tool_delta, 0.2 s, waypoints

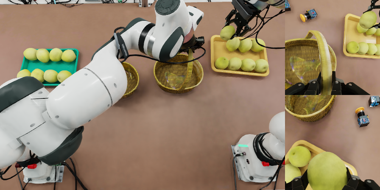R 462 786 654, -38 91 -18, -38 3 93, 70. L 210 665 460, 42 89 19, 91 -42 -3, 21. Camera 938, -1 94 35, 100 1 0

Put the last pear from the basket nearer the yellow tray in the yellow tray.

R475509518503497500460 L500500500500500500479
